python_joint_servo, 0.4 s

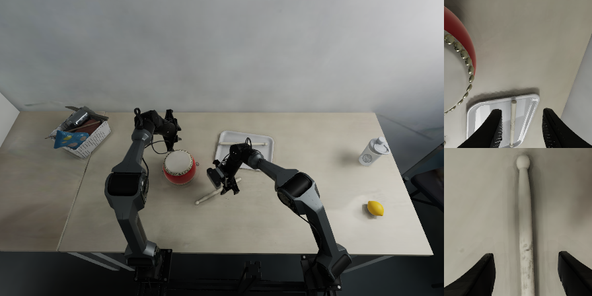R joints 33 133 -102 27 63 -95, 299 73 50, -21 34 -92, 84 55 1, 57. L joints 1 110 -90 -22 53 -81, 466 248 183, 40 -27 -87, 92 9 39, 35. Camera -144 35 1022, 55 3 -84, 4 -100 -1
right.servo_j([0.578, 2.324, -1.780, 0.476, 1.103, -1.657])
right.gripper.move(0.057)
left.servo_j([0.014, 1.924, -1.572, -0.383, 0.931, -1.411])
left.gripper.move(0.035)

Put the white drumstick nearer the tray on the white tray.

right.servo_j([0.583, 2.383, -1.752, 0.484, 1.019, -1.692])
right.gripper.move(0.056)
left.gripper.move(0.036)
